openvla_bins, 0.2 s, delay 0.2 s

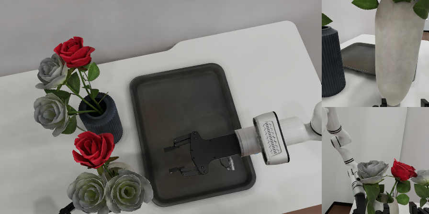R 26 109 759, -97 24 2, -23 -95 20, 38. L -177 270 906, 75 -32 58, 57 76 -31, 60. Camera 1039, 0 -38 -93

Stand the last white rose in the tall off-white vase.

128 128 128 128 128 127 161 129 128 128 127 128 128 255
